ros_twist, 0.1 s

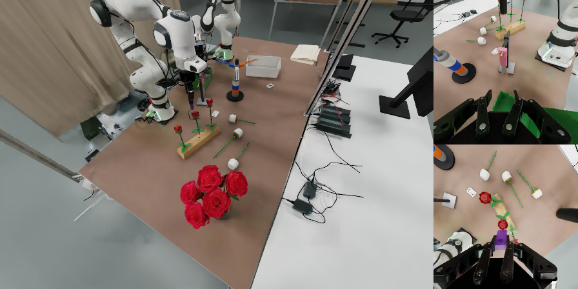R 394 -626 365, -4 -7 -100, 72 -69 1, 29. L 68 -79 205, 34 -49 -80, -82 -57 0, 57. Camera 871 -1132 882, -33 50 -80, 86 50 -5

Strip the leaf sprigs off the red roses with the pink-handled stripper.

right_twist: {linear: {x: 0.000, y: 0.000, z: 0.000}, angular: {x: 0.00, y: 0.00, z: 0.00}}
right_gripper: {position: 0.000}
left_twist: {linear: {x: 0.082, y: -0.059, z: 0.006}, angular: {x: -0.41, y: -0.22, z: -0.22}}
left_gripper: {position: 0.057}
